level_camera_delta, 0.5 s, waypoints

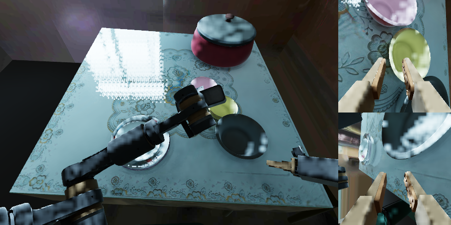R 306 455 148, -73 58 37, 65 76 9, 20. L 153 470 378, 40 76 52, 87 -49 4, 18. Base. Head -2 54. Camera 557, 2 81 58, 100 -2 0

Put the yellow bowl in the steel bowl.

R500500500500500500499 L503506504500500500512 B500500500 E500500
